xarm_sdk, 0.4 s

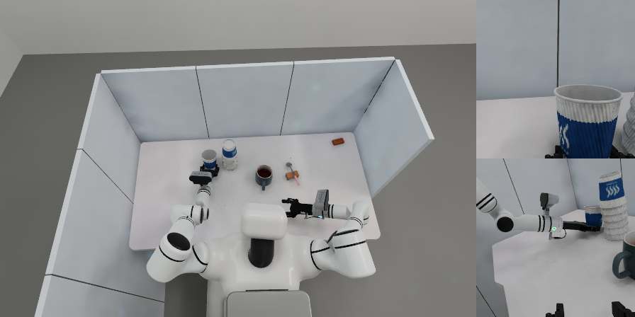R 288 -139 82, 26 88 -40, 89 -38 -25, 62. L 541 204 21, 91 -7 -41, -7 -100 0, 59. Camera -159 49 1299, 50 1 -86, -2 -100 -2
right.set_servo_cartesian([288.0, -139.2, 82.3, -148.0, -62.0, 38.3])
right.set_gripper_position(850)
left.set_servo_cartesian([540.8, 203.7, 21.0, 179.9, -66.0, -4.1])
left.set_gripper_position(811)

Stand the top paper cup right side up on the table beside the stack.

left.set_servo_cartesian([538.2, 203.1, 13.5, 179.9, -65.7, -4.2])
left.set_gripper_position(779)
